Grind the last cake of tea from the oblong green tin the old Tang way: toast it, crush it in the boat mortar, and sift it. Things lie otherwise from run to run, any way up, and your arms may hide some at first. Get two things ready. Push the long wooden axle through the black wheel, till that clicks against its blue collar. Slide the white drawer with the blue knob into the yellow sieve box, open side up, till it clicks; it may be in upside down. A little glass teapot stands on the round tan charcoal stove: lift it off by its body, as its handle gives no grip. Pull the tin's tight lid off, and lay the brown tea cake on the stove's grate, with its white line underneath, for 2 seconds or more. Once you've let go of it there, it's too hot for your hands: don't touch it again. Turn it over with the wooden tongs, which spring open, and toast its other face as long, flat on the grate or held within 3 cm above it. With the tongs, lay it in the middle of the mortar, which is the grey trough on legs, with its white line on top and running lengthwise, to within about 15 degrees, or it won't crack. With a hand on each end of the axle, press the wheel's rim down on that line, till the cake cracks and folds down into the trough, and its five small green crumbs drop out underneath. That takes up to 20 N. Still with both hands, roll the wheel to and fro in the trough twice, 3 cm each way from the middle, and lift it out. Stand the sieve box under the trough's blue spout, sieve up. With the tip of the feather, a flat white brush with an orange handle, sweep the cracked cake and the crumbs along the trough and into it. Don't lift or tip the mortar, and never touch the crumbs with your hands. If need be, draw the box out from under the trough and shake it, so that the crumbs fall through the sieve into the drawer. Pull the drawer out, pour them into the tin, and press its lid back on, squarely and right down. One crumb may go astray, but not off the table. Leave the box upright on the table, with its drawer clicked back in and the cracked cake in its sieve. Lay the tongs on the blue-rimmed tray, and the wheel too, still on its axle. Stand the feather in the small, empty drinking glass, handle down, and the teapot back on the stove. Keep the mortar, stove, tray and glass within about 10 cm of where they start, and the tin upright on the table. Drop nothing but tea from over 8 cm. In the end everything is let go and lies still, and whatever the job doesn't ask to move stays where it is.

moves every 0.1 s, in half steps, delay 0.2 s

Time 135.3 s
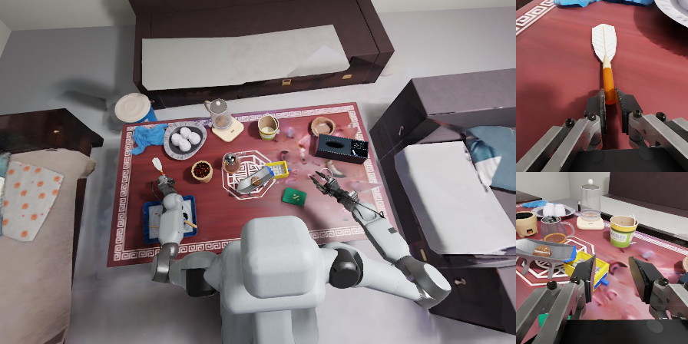C568 R566791365434531568570493571040e643730239 L353850387456559567584500555012e408772250

R379460531514448471500 L520416498501510517490
R381456532515448472500 L550400498502524534490
R383456533514450473500 L573390501503534549490
R401460530512460477500 L592396496502540553490
R418464526511466483500 L595396498502540553490
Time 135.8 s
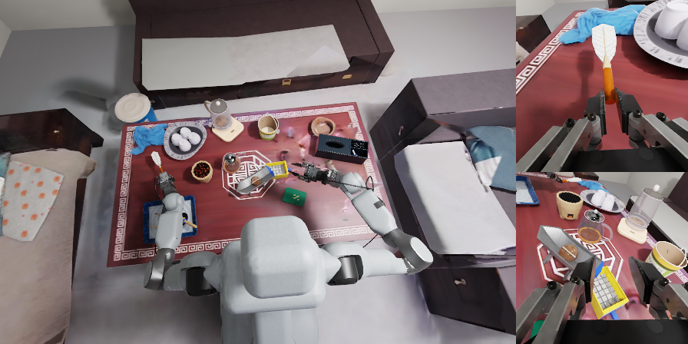C568 R541786370420544541532474591040e641739261 L356834387453552571587512548012e403769244

R446476515506478490500 L589396497502540553490e461452461
R465484514504486493500 L589396497500540552490e459448467
R485494505502494497500 L587400493500538552490
R492496502 L588394496501540555490
Re494508501 L593408494501540555490
